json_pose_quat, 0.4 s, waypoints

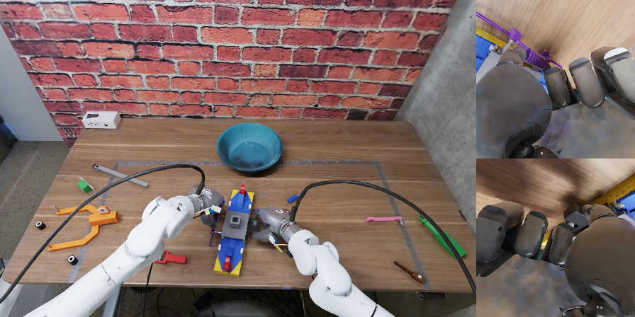R 490 -35 32, 10 47 -88, -99 16 -2, 19, tips -18 -142 245, -16 -170 246, -3 -137 150, 18 -140 143, 34 -151 127. L 509 90 61, -3 1 -100, 99 -12 -3, 29, tips -45 147 237, -45 185 237, -19 146 142, 0 150 131, 19 159 122. Camera 41 8 890, 66 1 -75, 2 -100 0
{"right": {"position": [0.490, -0.035, 0.032], "rotation": [0.193, -0.629, 0.738, 0.151], "gripper": 0.019, "thumb": [-0.018, -0.142, 0.245], "index": [-0.016, -0.170, 0.246], "middle": [-0.003, -0.137, 0.150], "ring": [0.018, -0.140, 0.143], "little": [0.034, -0.151, 0.127]}, "left": {"position": [0.509, 0.090, 0.061], "rotation": [0.012, -0.747, -0.665, 0.007], "gripper": 0.029, "thumb": [-0.045, 0.147, 0.237], "index": [-0.045, 0.185, 0.237], "middle": [-0.019, 0.146, 0.142], "ring": [0.000, 0.150, 0.131], "little": [0.019, 0.159, 0.122]}}

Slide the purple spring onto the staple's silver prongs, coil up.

{"right": {"position": [0.491, -0.036, 0.032], "rotation": [0.193, -0.629, 0.738, 0.150], "gripper": 0.000, "thumb": [-0.017, -0.141, 0.245], "index": [-0.016, -0.169, 0.246]}, "left": {"position": [0.509, 0.082, 0.061], "rotation": [0.012, -0.748, -0.664, 0.006], "gripper": 0.000}}
